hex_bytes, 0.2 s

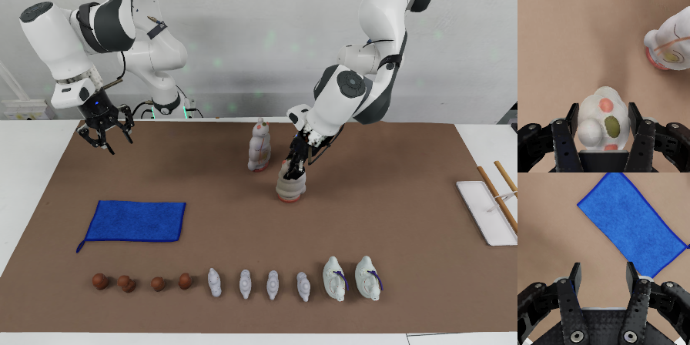R -374 614 544, 19 97 -17, -70 1 -71, 54. L 101 710 539, -30 95 4, 12 -1 99, 58. Camera 875, 1 80 60, 100 -2 0

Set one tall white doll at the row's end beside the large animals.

80080080080080080062783E7F970A831807751CDB
